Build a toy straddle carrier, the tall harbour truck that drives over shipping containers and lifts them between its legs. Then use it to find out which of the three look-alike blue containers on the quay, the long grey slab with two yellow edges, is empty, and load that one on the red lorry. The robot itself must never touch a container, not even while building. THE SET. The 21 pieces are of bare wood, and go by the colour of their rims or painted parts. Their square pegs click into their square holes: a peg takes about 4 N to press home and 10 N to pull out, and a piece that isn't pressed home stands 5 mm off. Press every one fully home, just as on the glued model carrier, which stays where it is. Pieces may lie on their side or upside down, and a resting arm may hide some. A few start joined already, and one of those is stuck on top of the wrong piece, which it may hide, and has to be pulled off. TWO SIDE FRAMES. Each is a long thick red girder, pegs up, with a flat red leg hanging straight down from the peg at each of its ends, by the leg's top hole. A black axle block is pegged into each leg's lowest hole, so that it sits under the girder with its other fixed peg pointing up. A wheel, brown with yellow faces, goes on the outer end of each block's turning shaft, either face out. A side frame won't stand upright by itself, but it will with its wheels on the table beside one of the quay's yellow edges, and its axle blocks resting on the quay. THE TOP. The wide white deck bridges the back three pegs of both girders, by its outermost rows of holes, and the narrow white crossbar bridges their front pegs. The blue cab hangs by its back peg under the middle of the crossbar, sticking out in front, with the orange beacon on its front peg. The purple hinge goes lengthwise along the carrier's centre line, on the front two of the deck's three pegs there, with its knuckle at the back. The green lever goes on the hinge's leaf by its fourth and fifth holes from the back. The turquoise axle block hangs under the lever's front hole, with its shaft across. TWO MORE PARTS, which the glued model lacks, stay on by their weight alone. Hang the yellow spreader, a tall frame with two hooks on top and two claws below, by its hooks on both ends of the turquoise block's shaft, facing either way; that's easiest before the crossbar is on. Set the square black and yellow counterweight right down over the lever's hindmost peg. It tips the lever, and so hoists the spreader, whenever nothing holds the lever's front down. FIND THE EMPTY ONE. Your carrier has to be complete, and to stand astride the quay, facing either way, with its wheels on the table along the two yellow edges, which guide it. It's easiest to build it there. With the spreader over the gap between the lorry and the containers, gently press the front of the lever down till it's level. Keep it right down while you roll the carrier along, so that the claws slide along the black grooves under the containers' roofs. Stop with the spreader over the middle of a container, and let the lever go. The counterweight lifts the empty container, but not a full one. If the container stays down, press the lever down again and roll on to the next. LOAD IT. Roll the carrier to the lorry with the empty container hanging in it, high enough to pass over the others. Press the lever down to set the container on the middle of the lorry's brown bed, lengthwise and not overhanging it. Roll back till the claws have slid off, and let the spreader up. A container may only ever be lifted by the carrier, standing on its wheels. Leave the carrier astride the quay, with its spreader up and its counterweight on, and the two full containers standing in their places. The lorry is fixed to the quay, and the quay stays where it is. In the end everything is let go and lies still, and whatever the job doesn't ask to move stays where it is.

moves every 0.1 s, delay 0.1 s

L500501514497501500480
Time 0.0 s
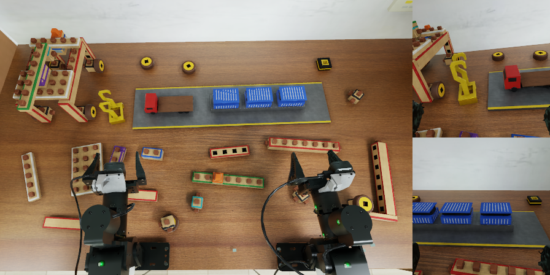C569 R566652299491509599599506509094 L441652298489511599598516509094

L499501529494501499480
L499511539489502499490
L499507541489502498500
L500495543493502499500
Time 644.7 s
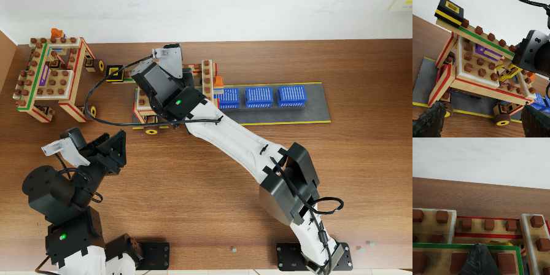C569 R479644357502549587600492502000 L444636306526525593583445491059

L500506499
L500505499
L500503500
hold
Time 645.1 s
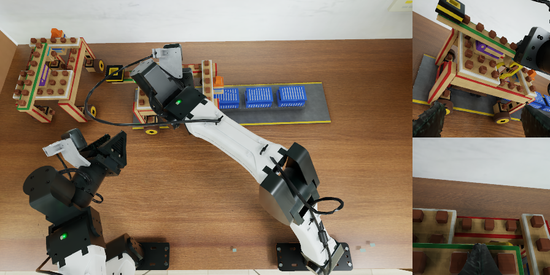C569 R479644357502549587600492502000 L444637305527526593583444491059

hold
hold
hold
hold
R501503499499499500500
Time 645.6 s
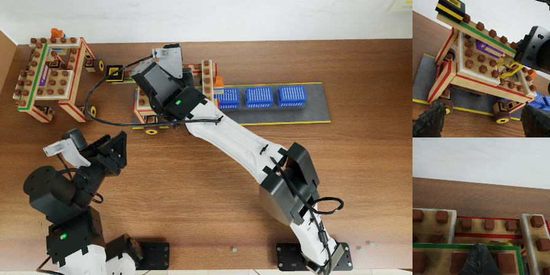C569 R479644357502549587600492502000 L444637305527526593583444491059

R502505498498498500500
R505506498
R509506498
R514506498498498499500
R519506499498498498500
R523506499497499497500
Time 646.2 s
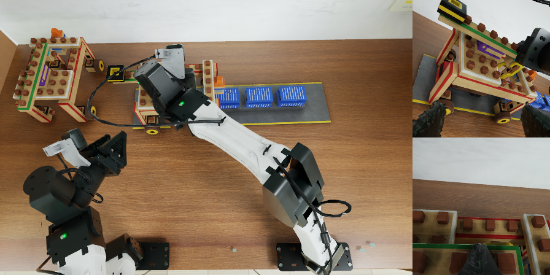C569 R480644357500548588600495503000 L444637305527525593583444491059

R525506499497499497500
R526506500497499497500
R526506500498499497500
R526506500498499497500
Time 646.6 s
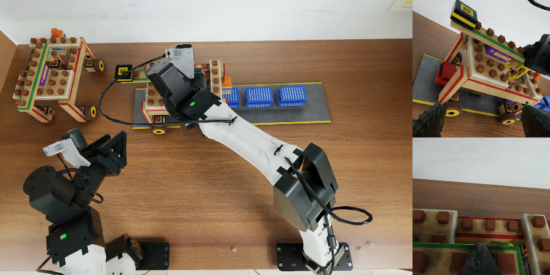C569 R486644357500548588600495503000 L444637305527525593583444491059

R526506500498499497500
R526506500497499497500
R525506500497499497500
R522506500498499497500
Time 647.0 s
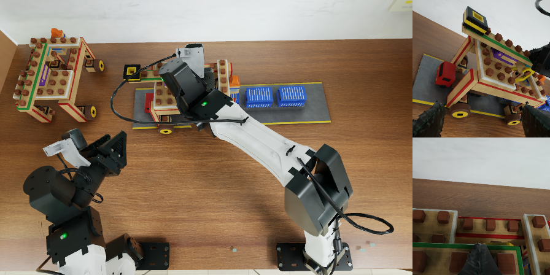C569 R492644358499548587600495504000 L444637305527525593583444491059

R520505499498500497500
R517505499498500497500
R515505499498500498500
R513505499
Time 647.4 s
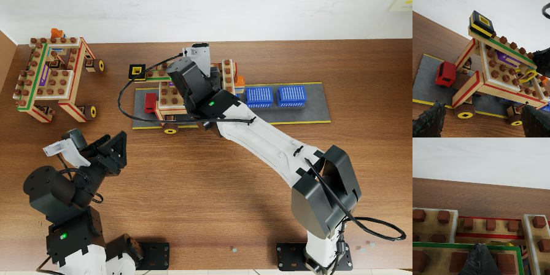C569 R494644358498549587600495505000 L444637305527525593583444491059

R513506499498500497500
R513505499498501497500
R513505499499501497500
R513505499499501497500
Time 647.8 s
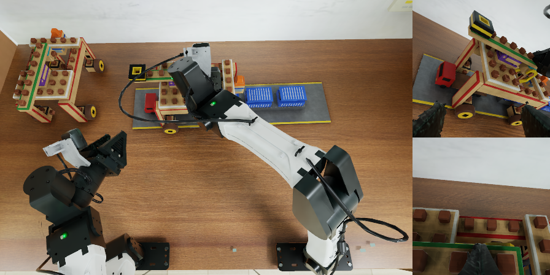C569 R494644358498549587600495505000 L444637305527525593583444491059

R513506499498501496500
R513505499498501496500
R513505499498501496500
R513505499498501496500
R513505499498501497500
R513505499498502497500
R513505499498502497500
R513505499498502497500
R513505499498502497500
R513505499498502497500
R514505499498502497500
R516505499498502497500
R519505500498502497500
R522505500498502497500
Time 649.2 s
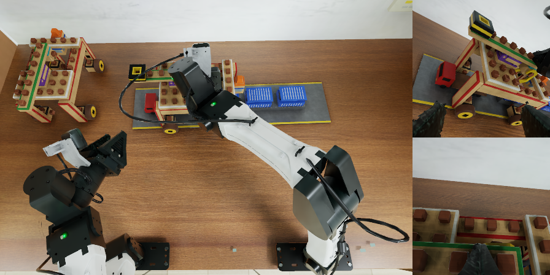C569 R495644358497549587600495506000 L444637305527525593583444491059

R525505500498502496500
R527505500499501496500
R528505500499501497500
R529506500498501497500
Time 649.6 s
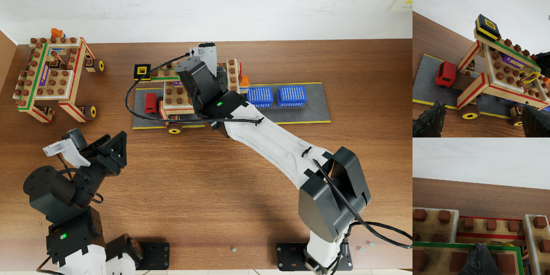C569 R499644358498549587600495505000 L444637305527525593583444491059

R529505500498501497500
R529505500498501497500
R528505500499501497500
R528505500499501496500
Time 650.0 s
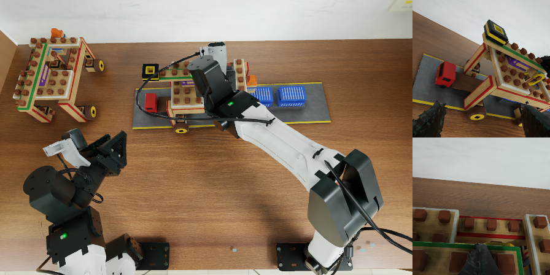C569 R504644358497549587600495506000 L444637305527525593583444491059

R526505499499502496500
R525505500498502496500
R522505500499502497500
R520505499499502497500
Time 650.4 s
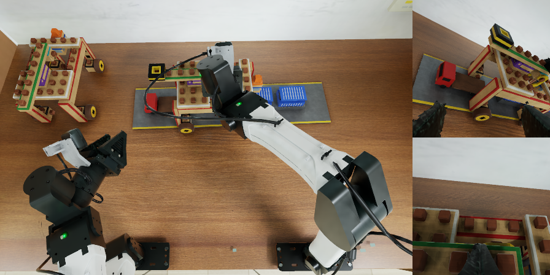C569 R508644358497549587600495506000 L444637305527525593583444491059

R517505499499502497500
R516505499499502497500
R516505499499503496500
R516505499499503496500
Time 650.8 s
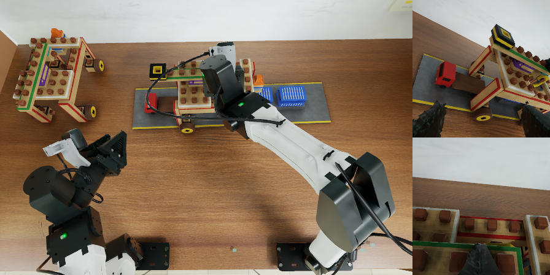C569 R509644359496549587600495507000 L444637305527525593583444491059

R517505499499503496500
R516505499499503496500
R516505499498503496500
R517505499498503497500
R516505499499503497500
R516505499499503497500
R516505499498503496500
R516505499499503496500
R516505499499503497500
R517505499499503496500
R517505499499503496500
R507504498499503496500
R498502497499503495500
R498499497499503493500
R500496498500503492500
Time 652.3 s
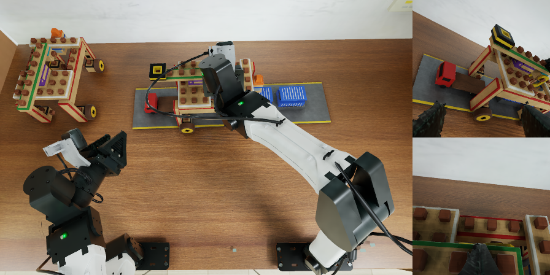C569 R508644359499550587600493506000 L444637305527525593583444491059

R502492498500502491500
R501488498501501490500
R501486498502501490500
R500483498503501491500
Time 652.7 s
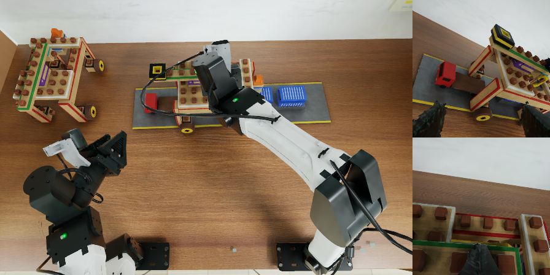C569 R508644359503552586599486505000 L444637305527525593583444491059

R500482498503501493500
R500481498504501494500
R499481499504501496500
R499481498504501498500
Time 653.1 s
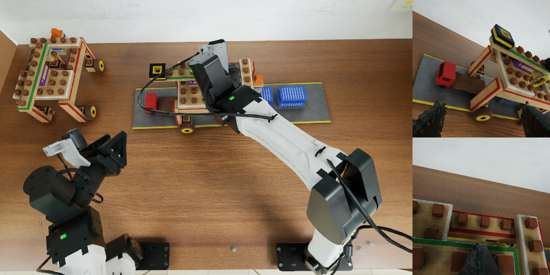C569 R508644358506553585598479506000 L444637305527525593583444491059

R499482499504501499500
R499481499505500500500
R499482499505500500500
R499482498504500500500
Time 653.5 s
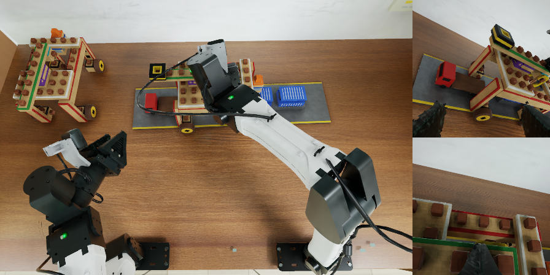C569 R508644358507553585597478506000 L444637305527525593583444491059

R499483498504501500500
R500483499504501501500
R500484499504501502500
R500484500504500502500
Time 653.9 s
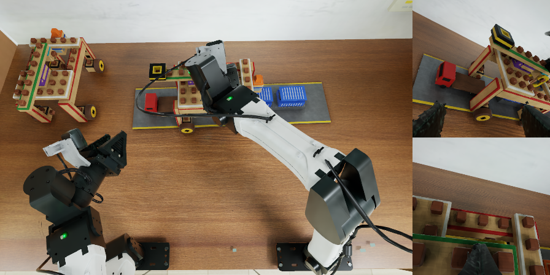C569 R508644358508552585597475506000 L444637305527525593583444491059

R500485500503500502500
R500485500503500502500
R500485500503500503500
R500486501503500503500
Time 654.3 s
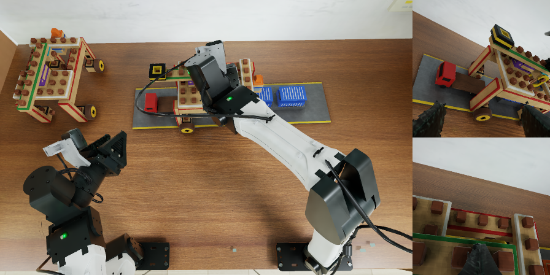C569 R508643358508552585597475506000 L444637305527525593583444491059

R501488501503501502500
R501492502
R501493502
R501493502
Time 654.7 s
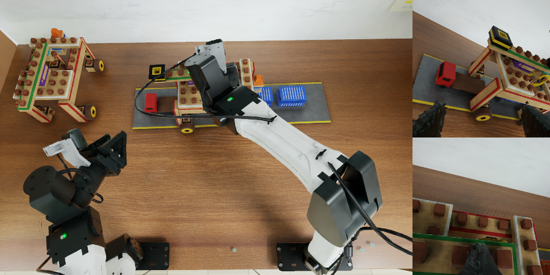C569 R508642357507551585597476506000 L444637305527525593583444491059

R501494502
R501494502
R502495502
R502497501
R502499501
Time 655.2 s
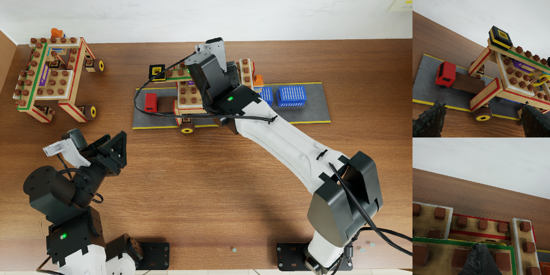C569 R508640357507550586597477506000 L444637305527525593583444491059

hold
hold
hold
R502503502500501508500
R504505503501501515500
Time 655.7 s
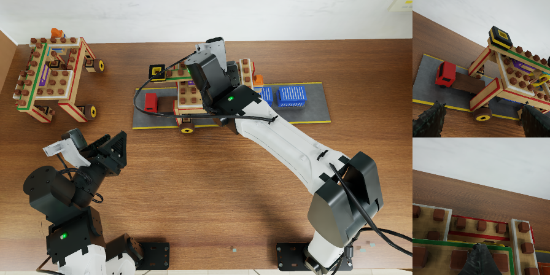C569 R507639358507549587597478505000 L444637305527525593583444491059

R503514500499501514500
R507527498496500510500
R505533497495500505500
R504533497494499503500
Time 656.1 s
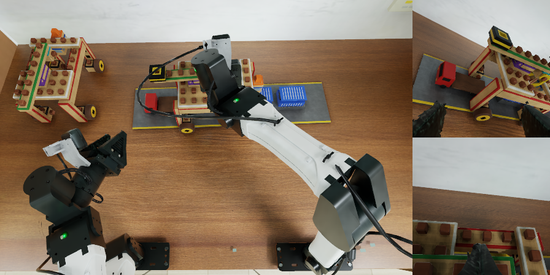C569 R508638359502546589599490503000 L444637305527525593583444491059

R504525497495499502500
R504521498495499501500
R504520497495500500500
R504519497495500500500
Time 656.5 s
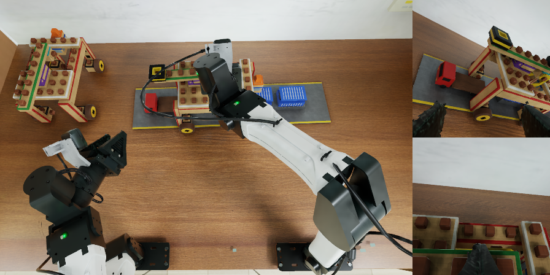C569 R508641359501546589600492503000 L444637305527525593583444491059

R504519497495500500500
R504519497495500499500
R503516498496500499500
R502512498497500499500
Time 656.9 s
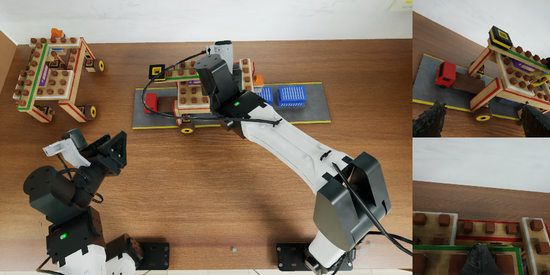C569 R508642359500548588600493503000 L444637305527525593583444491059

R502511499
R502510499
R501509499
R500506499
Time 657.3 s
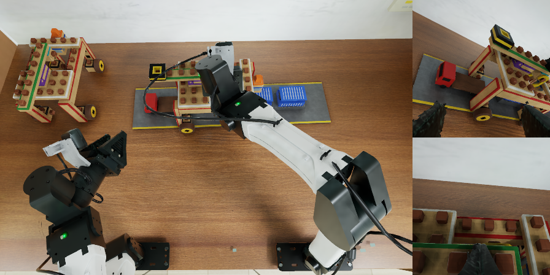C569 R509644358500549587600493503000 L444637305527525593583444491059

R500506499
R500505499
R500505499
R500505499
R500505499
R500505499
R500505499
R500505499
R500505499
R500504499
R500504499
R500504500
R500504500
R500504500
R501505499
R503505498498499498500
R508505499
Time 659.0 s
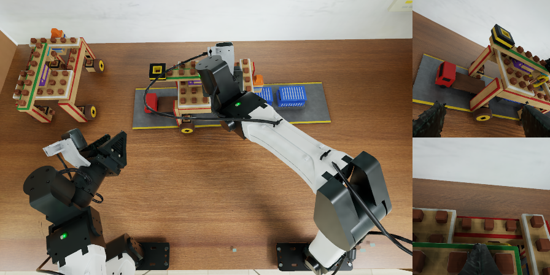C569 R509644358500548587600493503000 L444637305527525593583444491059

R512504499
R519504500
R523504501
R526504502
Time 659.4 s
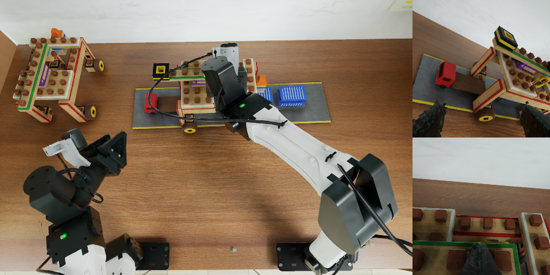C569 R514644358502549587600493502000 L444637305527525593583444491059

R526505502
R528505502
R529505502499498499500
R529505503499498499500
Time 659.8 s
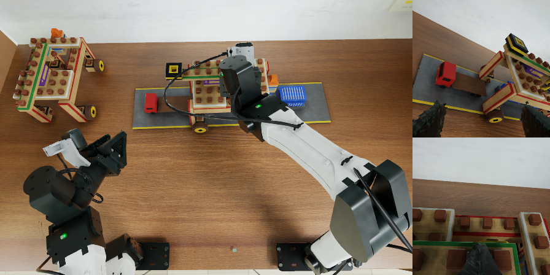C569 R522644358502548587600493501000 L444637305527525593583444491059

R529506502498497498500
R527506502498497498500
R526506502498497498500
R524506502498497498500
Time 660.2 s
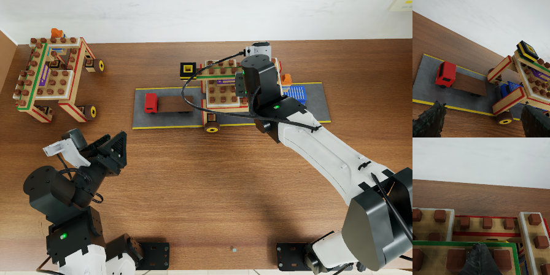C569 R531644358502548588600494501000 L444637305527525593583444491059

R523506502498497499500
R519506502498497499500
R516506502498497499500
R511506502498498498500
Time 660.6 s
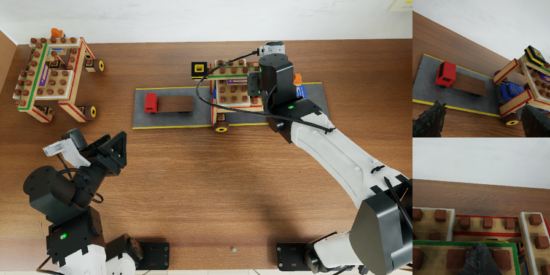C569 R538644359501549587600494502000 L444637305527525593583444491059

R509506502498498498500
R505506501
R504506501
R504506501
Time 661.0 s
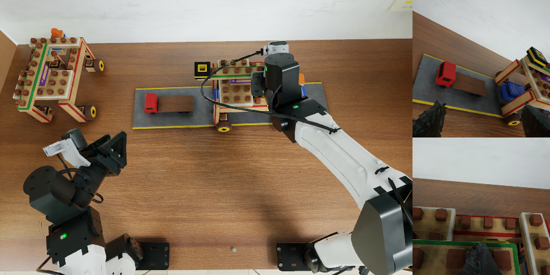C569 R540644359500549587600494503000 L444637305527525593583444491059

R504506501
R504506501
R504506501
R504506501
R504506501
R504506501
R504506501
R504506501
R504506501
R504506501
R504506501
R504506501
R501504501499500498500
R498502500499500496500
R498499500499500494500
R497495501500500493500
R498491501500500491500
R497487502500500490500
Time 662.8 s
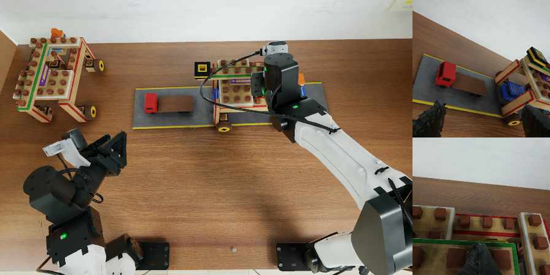C569 R540644358502550587599490503000 L444637305527525593583444491059

R496484503501500490500
R495482504502500490500
R494481506504500492500
R493480506504499495500
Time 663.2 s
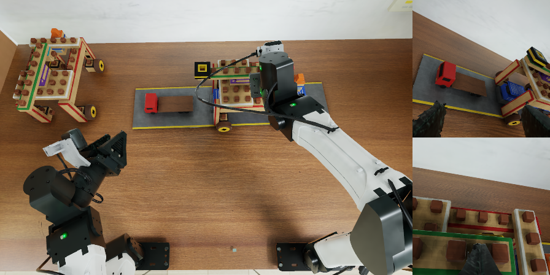C569 R540644357507552585598482503000 L444637305527525593583444491059

R494481506504499497500
R494480507505499498500
R494481507505499499500
R494481507505499499500
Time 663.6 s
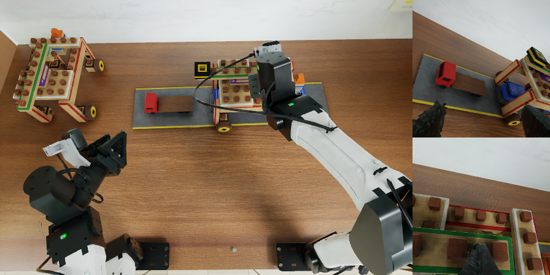C569 R540644357508552585597478504000 L444637305527525593583444491059

R494481507505499500500
R494481507505500500500
R494482507504500501500
R495482506504500501500
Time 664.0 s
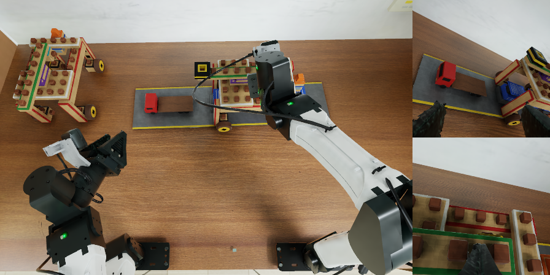C569 R540643357509552585597477504000 L444637305527525593583444491059

R498484504504500501500
R500489502503500501500
R500492501
R500492501
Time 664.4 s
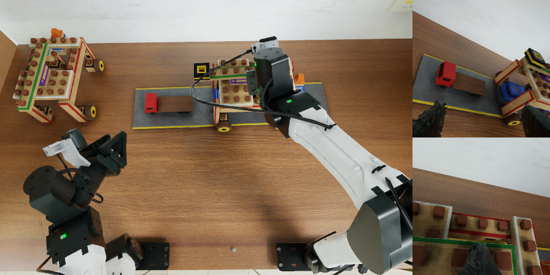C569 R539641358508551586597477504000 L444637305527525593583444491059

R500493501
R501494501
R501495500
R501495500
